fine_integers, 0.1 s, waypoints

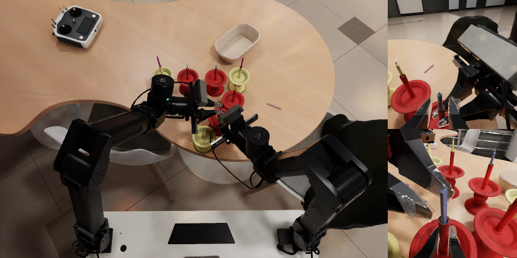R 364 -70 95, 81 53 -25, 55 -83 3, 10. L 367 -53 144, 6 -97 -25, -100 -5 -2, 19. Camera -43 12 902, 41 1 -91, -1 -100 -1
36437,-7018,9461,-21530,-6773,-16797,1042,36745,-5299,14424,14253,-13797,11328,1918

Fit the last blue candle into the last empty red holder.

36433,-7047,9442,-21479,-6714,-16812,0,36749,-5301,14438,14282,-13789,11372,2002
